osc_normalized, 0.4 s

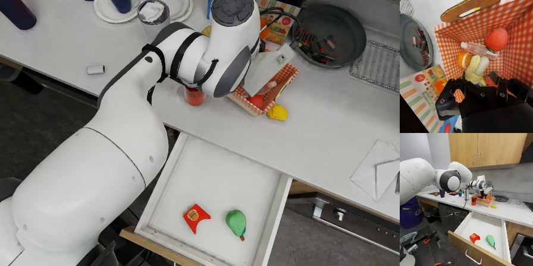R 874 18 60, 35 -3 -94, -93 15 -35, 75. Camera 492 -122 671, 23 18 -96, 64 -77 0

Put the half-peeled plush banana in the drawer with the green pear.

[0.026, -0.004, -0.076, 0.000, 0.000, 0.000, -0.70]
